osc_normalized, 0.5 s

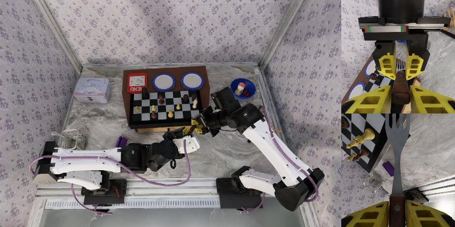R 191 -100 255, 20 61 -77, -70 -46 -55, 14. L 135 -66 298, 68 -66 -31, -70 -47 -53, 16. Camera -171 -6 974, 50 1 -86, -1 -100 -1

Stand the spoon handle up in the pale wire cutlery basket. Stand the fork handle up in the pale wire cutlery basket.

[-0.003, 0.004, -0.001, 0.012, 0.011, 0.002, 0.04, 0.000, -0.001, -0.001, 0.000, 0.000, 0.008, 1.00]
